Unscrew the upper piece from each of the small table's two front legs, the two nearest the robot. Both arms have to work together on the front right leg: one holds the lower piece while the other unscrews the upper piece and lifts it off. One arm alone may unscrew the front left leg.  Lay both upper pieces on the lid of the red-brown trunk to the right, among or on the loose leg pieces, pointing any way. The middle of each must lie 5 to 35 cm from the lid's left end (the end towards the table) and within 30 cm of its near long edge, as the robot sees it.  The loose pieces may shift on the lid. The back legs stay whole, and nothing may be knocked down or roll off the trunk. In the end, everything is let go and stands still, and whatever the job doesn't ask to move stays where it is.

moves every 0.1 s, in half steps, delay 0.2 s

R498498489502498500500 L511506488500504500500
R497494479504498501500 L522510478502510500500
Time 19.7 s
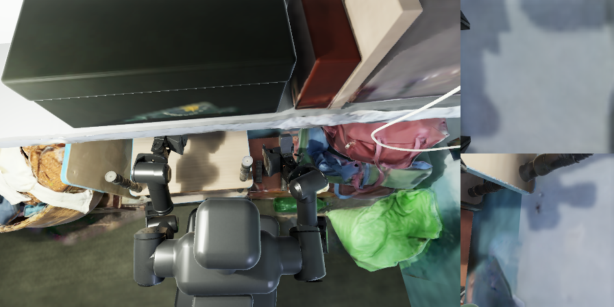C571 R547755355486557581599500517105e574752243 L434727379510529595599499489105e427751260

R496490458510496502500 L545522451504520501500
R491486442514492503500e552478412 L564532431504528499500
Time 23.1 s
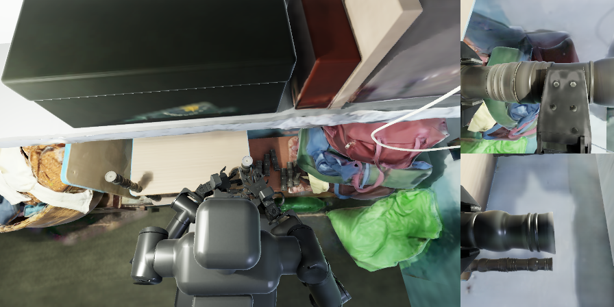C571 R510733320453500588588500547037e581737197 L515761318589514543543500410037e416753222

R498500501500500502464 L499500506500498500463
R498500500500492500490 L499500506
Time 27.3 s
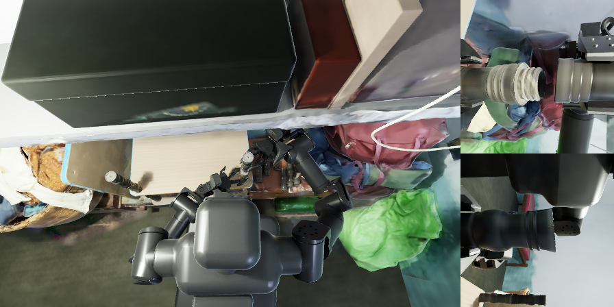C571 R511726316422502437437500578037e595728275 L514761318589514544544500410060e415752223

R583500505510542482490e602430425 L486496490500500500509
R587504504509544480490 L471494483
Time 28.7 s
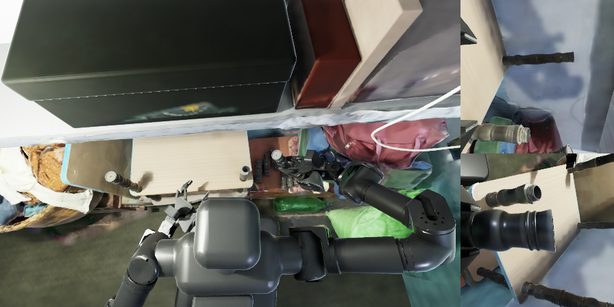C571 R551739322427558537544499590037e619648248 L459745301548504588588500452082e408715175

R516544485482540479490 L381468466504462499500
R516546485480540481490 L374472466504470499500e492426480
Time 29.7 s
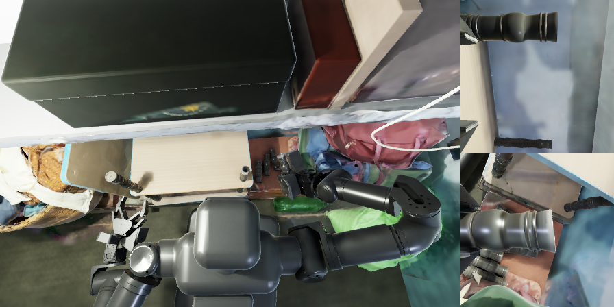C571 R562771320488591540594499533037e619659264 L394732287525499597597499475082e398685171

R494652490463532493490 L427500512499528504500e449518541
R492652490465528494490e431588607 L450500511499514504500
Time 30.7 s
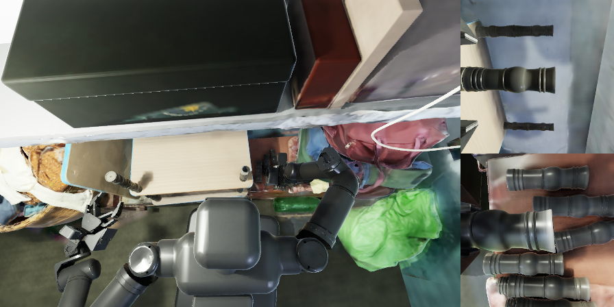C571 R561830321500600501600500494037e592696299 L378732289544500590590500456082e387687180

R499502496
R497502495
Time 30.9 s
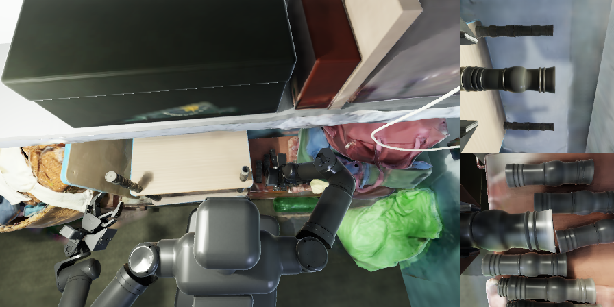C571 R561832320501600500600499493037e590698299 L379732289545500590590500455082e387687180

R497502495
R497502495
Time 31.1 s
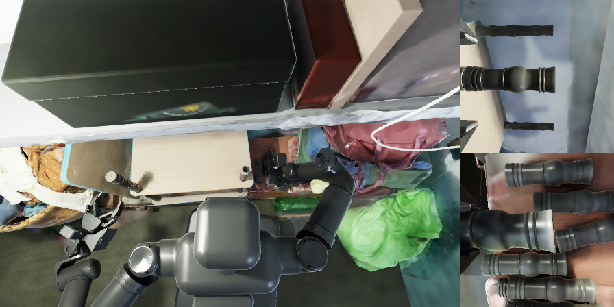C571 R561832320501600500600499493037e590698299 L379732289545500589589500455082e387687180

hold
hold
hold
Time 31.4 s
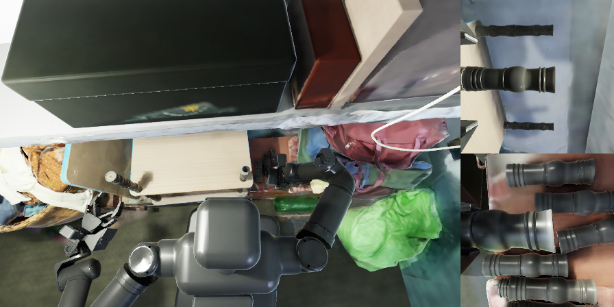C571 R561832320500600500600500493037e590698299 L379732289545500589589500455082e387687180

hold
R500514500 L508500516500500500494
R498530500 L514500534500500500494
R499556498 L526500554500502500484
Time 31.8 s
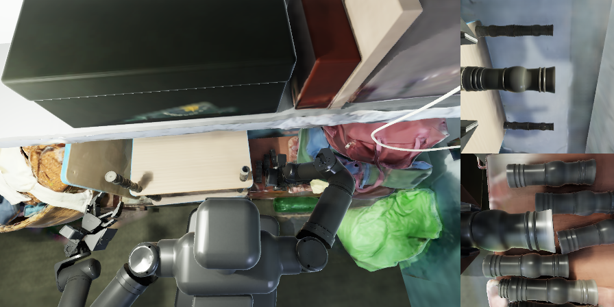C571 R561833320500600500600500493037e589699299 L379732290544501590590500456081e386687180

R497576497 L532500565500502500487
R499568496 L529498558500502498485
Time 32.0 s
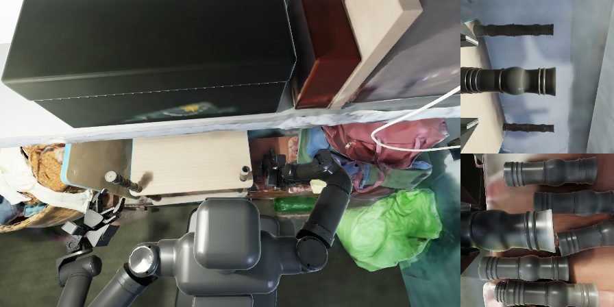C571 R560836320500600500600500494037e588702299 L380732294544501590590500456076e385688182

R501552494 L524500545500500498491e490522516
R502542499 L513502524500500500460e499518504
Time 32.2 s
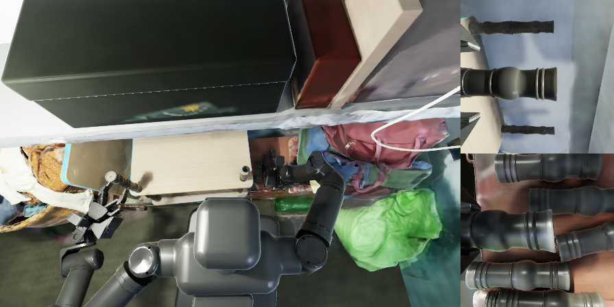C571 R560845320500600500600500494037e583709299 L384732302545500589589500455064e382690185

R502542499 L504498507502500500460
R501538496 L500500500500500500460
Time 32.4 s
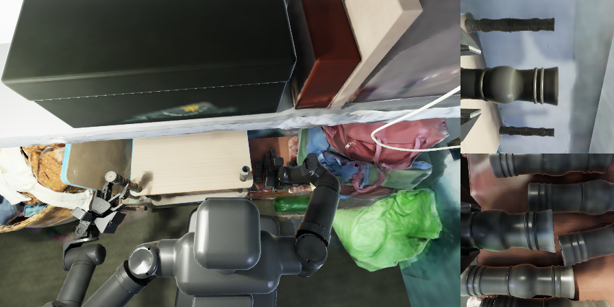C571 R560849320500600500600500494037e580713299 L386732305545500589589500455049e381691186

R503532497 L498500500500500500463
R502518499500500500514 L498500500500500500463
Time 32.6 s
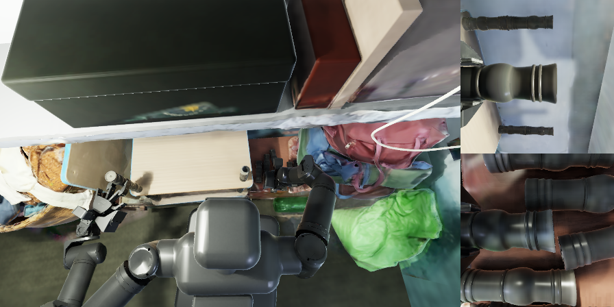C571 R560852320500600500600500494037e579715298 L386732305545500589589500455037e381692186

R502506499500500500512 L498502500500498500463
R500500500500500500510
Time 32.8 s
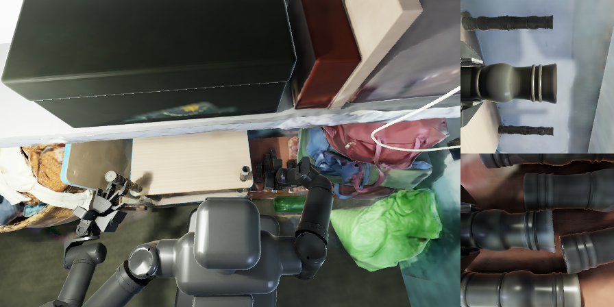C571 R560855320500600500600500494037e577718297 L386732305546500589589500454037e381692186

hold
hold
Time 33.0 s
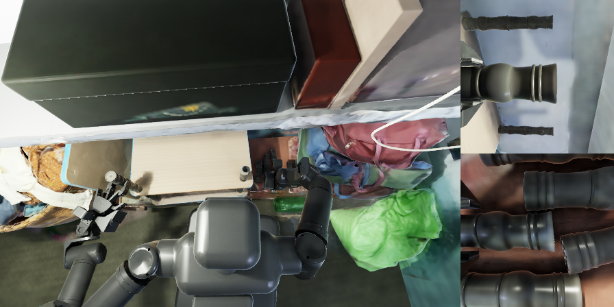C571 R560855320500600500600500494047e577718297 L386732305545500589589500455037e381692186

hold
hold
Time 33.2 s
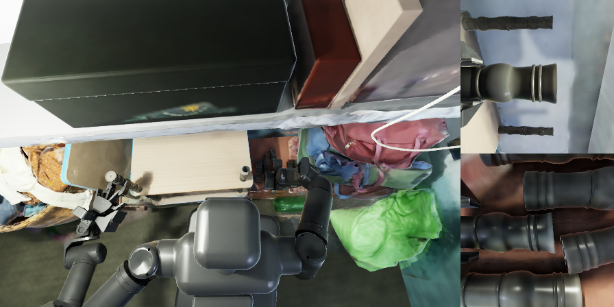C571 R560855320500600500600500494047e577718297 L386732305545500589589500455037e381692186

L498500500500494500490
L496500499500486500490
L496500501500470500490
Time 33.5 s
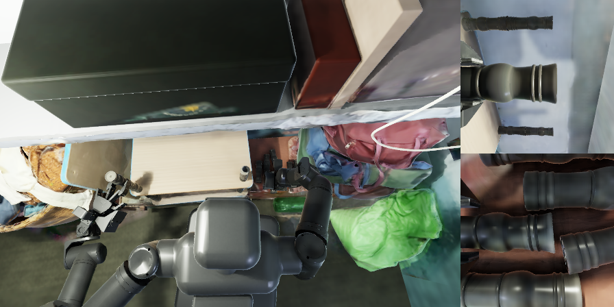C571 R560855320500600500600500494047e577718297 L386732305544500590590500456037e382692185

L494500501500458500490
R500484500 L494500501499452498490
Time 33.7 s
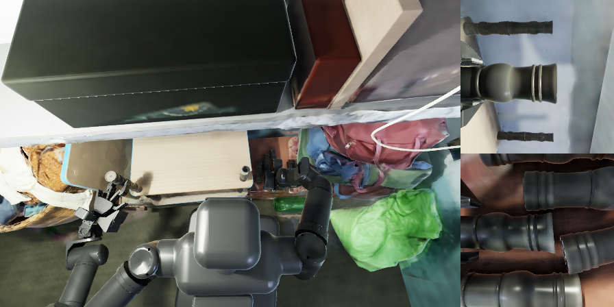C571 R560855320500600500600500494047e577718297 L385732305535500594594501465037e384692183

R500468500 L494500501499448498490
R505430505 L494498501500446498490e556530462
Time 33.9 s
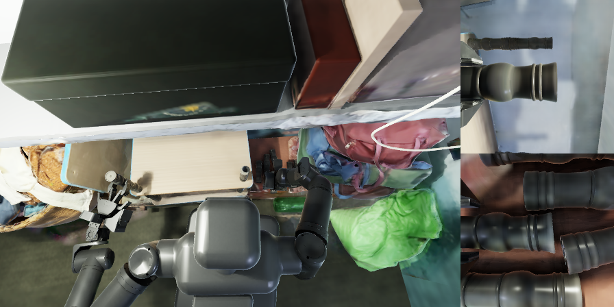C571 R559854319500600499600500494047e578717297 L385732305519500598598501481037e388692179

R505400505 L494498501500446498490e559542467
R502376509506498501500 L492498498500446498490
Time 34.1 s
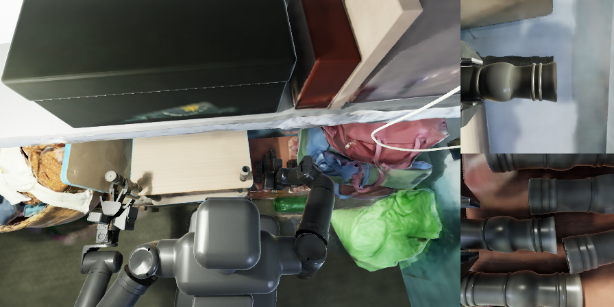C571 R559851319500600499600500494047e580714298 L384732305504500600600501496037e392694176

R500364508510494500500e584398483 L492498498500448498490
R501360506516488502509e589402463 L492498498500448498490
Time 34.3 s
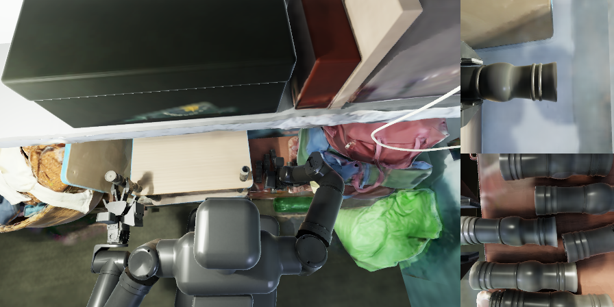C571 R560837319501600500600499495047e588702299 L384732305479500598598501521037e399699173

R494360507522484503509 L493498496500446498490
R495362503526478504513 L493498496502446499490e541588520
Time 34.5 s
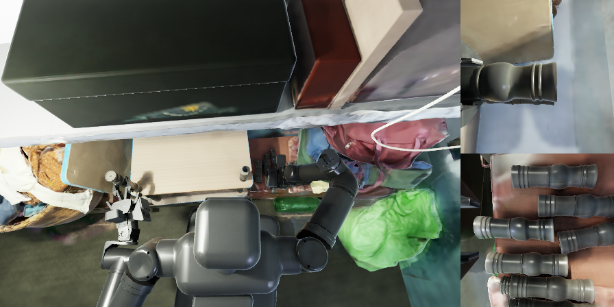C571 R561827319502600503600499498048e595695297 L383732305466500594594501534037e401704172

R498362500528476505509 L493498496502446499490e539598534
R500362498529476507513 L493498496502446499490
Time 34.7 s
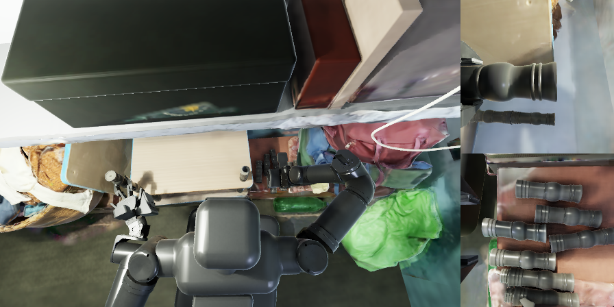C571 R560810319500599514600499508057e605683290 L383732305444500583583501556037e406714175

R498362500529476507509 L495498497502446500490
R498362501529474509512 L495498495500446500490
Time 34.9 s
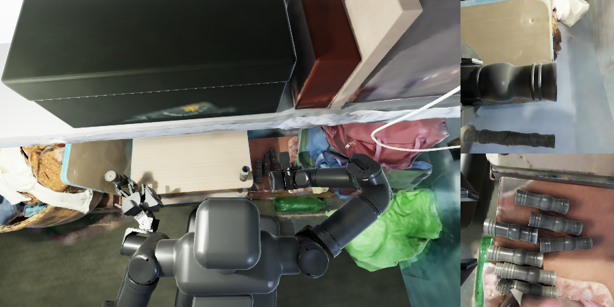C571 R560800319497598521599499515063e610678284 L382732304433500574574500567037e409721178

R494360507532472512508e574540318 L495498495500446500490
R490372514532474514509e552626307 L495498495502450500490
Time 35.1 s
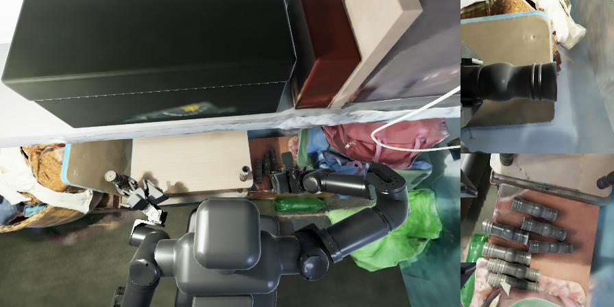C571 R561783317491594532596499528072e620674266 L382732304417500556556501583037e413734187

R483412521523484514506 L495498497502472500490
R485404527527480515500 L495500497500472500490e551542555
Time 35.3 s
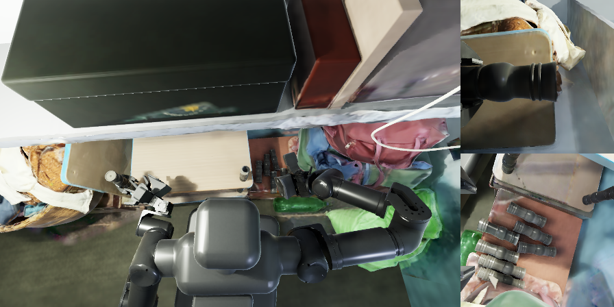C571 R561774317487592537593499536076e625678254 L382732303410500544544501590037e416741194

R485396519529468515500 L495486497500472500490e556542558
R488390524532468520500 L495474497500476500490
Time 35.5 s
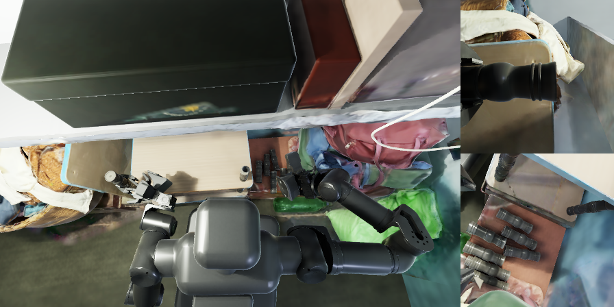C571 R559763318477587543589500546081e626694239 L381732303405500532532500595037e422747201

R488402524532466520500e477558439 L497460497501488502490
R487414520528466521500 L497452497
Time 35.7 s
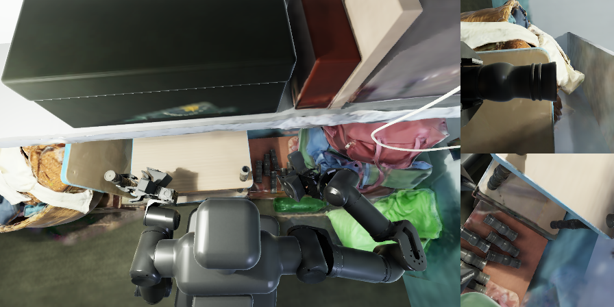C571 R557752320464580549582501558081e624702231 L381730303403501524524501597037e426750206

R484422515524466522500 L497466497e520508513
R484428517524464522500 L497484497e521506505
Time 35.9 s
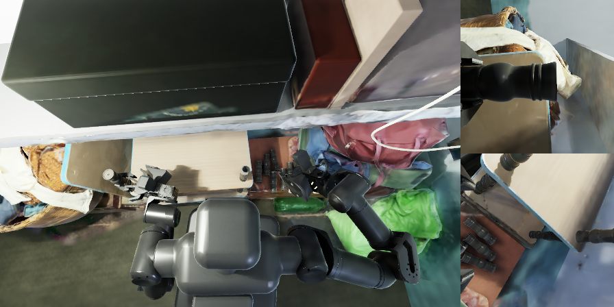C571 R555743322452571550573501569081e622705226 L381726303403500523523502597037e427752209

R488436516519466523500 L497494497
R490442514515470522500 L497492497
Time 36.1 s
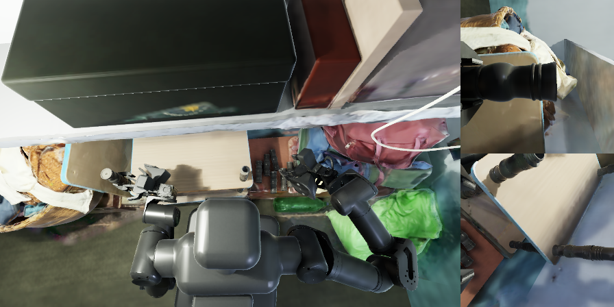C571 R552735324439562549562500579081e621706224 L381725303403500523523501597037e429752210

R495460511509480514500 L497492497
R498476510506488510500 L499492498
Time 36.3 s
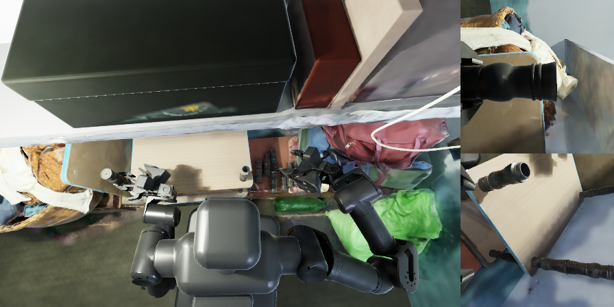C571 R551729325428554544552500585081e621706224 L381725303403500523523501597037e429752210

R499490506503494505500 L499494498
R501498502
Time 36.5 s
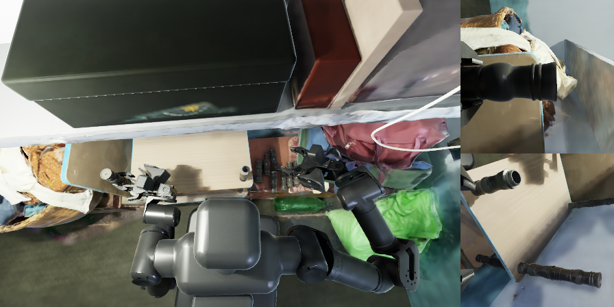C571 R551726325425551542549500587081e622706224 L381725303403500522522501597037e429752210

hold
hold
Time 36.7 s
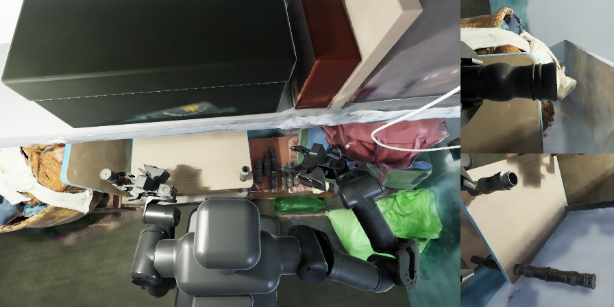C571 R551726326424550541548500588081e622706225 L381724303403500522522500597037e429752210

hold
R491494502501496504500 L503498507500506500490
R481490504503492507500 L505496515500512500490
R460480505505486512500 L511488531500528500490
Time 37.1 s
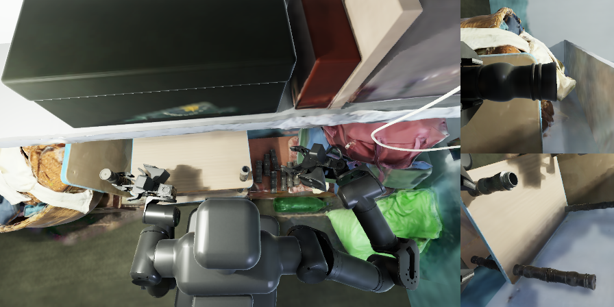C571 R550725326423549541547500588081e622705225 L381724303403500524524500597037e429752210

R445472506507480516500 L516484545500540500490
R432466509508476518500 L522480546500544500490
